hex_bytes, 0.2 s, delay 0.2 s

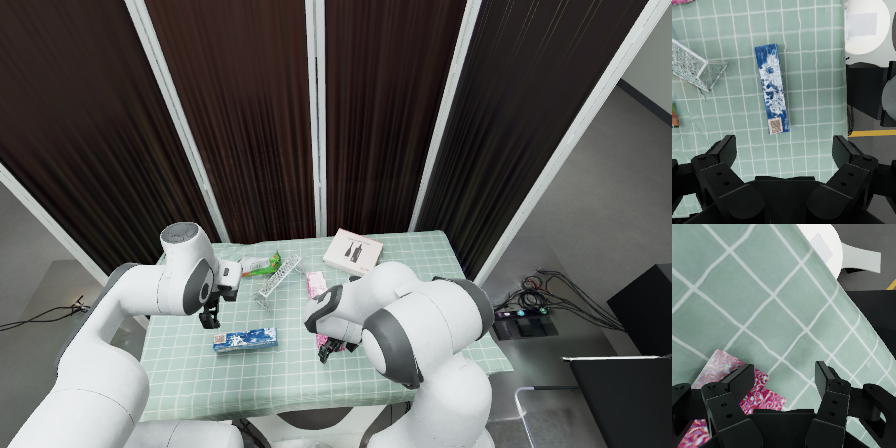R -5 1112 395, -26 92 -28, -62 -38 -69, 56. L -302 835 414, -1 100 0, -1 0 -100, 85. Camera 1136, 1 76 65, 100 -1 0

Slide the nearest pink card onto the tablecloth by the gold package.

8AA6F67957F880E7F5575800800800800800800003
